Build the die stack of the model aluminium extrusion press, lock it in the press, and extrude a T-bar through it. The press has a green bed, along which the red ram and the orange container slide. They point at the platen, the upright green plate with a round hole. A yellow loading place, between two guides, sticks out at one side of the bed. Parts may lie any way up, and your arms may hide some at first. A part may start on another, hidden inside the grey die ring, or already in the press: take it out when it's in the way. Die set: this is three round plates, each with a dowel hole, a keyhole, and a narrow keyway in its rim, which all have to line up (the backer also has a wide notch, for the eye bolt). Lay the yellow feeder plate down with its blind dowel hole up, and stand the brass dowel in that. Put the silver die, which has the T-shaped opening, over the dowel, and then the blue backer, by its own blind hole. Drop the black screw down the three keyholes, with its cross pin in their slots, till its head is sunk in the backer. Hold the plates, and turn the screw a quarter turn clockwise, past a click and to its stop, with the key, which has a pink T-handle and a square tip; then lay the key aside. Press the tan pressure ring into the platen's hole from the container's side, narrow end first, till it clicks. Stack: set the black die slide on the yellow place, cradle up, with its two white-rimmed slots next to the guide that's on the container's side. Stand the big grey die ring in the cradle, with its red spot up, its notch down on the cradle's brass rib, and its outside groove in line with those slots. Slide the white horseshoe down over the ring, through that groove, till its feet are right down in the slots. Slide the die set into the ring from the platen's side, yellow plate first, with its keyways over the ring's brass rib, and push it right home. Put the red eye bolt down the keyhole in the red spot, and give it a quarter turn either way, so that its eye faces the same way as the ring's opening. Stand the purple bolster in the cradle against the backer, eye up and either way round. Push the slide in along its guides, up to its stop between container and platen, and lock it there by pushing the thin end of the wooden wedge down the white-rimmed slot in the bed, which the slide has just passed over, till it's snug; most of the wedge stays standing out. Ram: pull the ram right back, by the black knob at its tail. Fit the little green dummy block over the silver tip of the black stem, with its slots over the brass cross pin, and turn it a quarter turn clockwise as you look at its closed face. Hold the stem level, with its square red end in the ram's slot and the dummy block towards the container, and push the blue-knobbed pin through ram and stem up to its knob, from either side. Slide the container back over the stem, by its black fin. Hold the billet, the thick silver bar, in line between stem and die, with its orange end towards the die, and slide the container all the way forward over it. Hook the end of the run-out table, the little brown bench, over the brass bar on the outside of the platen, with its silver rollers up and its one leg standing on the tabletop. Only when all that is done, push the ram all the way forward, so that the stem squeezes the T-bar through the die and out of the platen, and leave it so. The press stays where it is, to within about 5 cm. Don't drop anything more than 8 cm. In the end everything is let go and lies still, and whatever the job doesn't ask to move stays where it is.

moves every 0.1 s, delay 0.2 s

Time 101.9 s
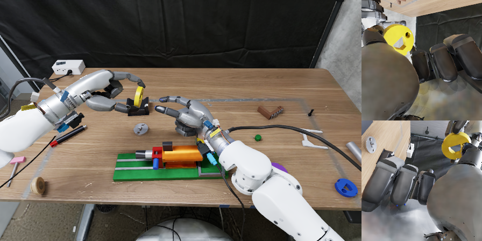C548 R486600353400497505497454411071e584603235 L469595357574567508518469593055e382575249

R536520508511492471493 L510546519500497531500
R536521508511492470490 L511547521501497532500
R536521507510492470493 L514547521501497532500
R534520506510491471490 L517547521500497532500
R532520506509491471493 L519547522501497532500
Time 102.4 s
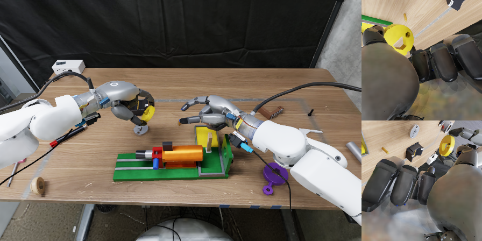C548 R503612355411546494492472404054e603590245 L470621367525596512526481595055e385576258

R530519506509492473495 L520544521501498530500
R528517506509493475500 L520544518499498527500
R526517504508493477500 L518541517499498525500
R524516503507493478500 L517539516500498524500
R513508502504496488500 L513523509500499514500
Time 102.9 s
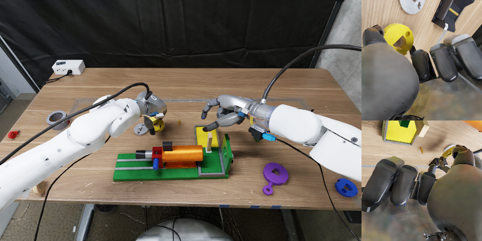C548 R519622357444583494496490401042e613577252 L474646377468594514527495596055e402585276

R503501501501499497500 L510508502499500503500
hold
hold
hold
hold
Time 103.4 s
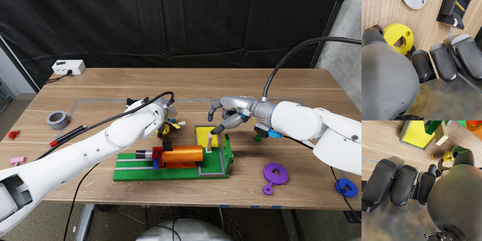C548 R524625358458590495500495400042e616573254 L478653380453587514526499597055e414588283

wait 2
L500503499501500501500
L500505499501499502500
L501508498
L502509498500500501500
L500508498
L500507497
L500506498
